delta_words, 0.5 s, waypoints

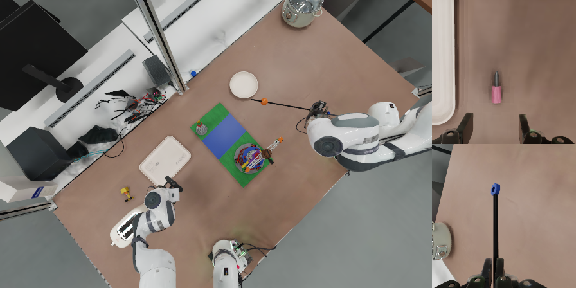R 433 767 260, 31 76 57, -22 65 -73, 6. L -291 1106 -153, -6 100 -4, 79 2 -62, 48. Camera 1181, 0 99 14, 100 0 0

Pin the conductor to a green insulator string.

R right 0 tipaway 0 close 6 L left 2 down 56 away 5 tipnear 3 cw 1 tipleft 1 open 1
